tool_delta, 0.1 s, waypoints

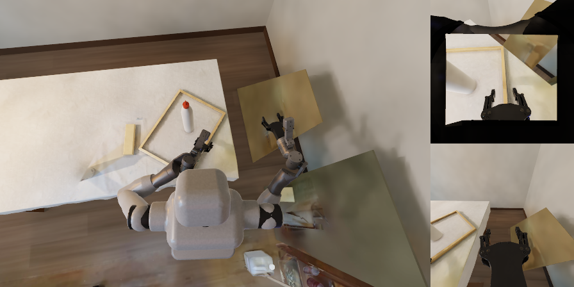R 334 1015 474, -25 26 93, 97 -2 26, 72. L 15 1166 392, 35 64 68, 89 0 -46, 53. Camera 1218, 5 95 31, 100 -6 0

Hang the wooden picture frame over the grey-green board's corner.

L491501509498500500499
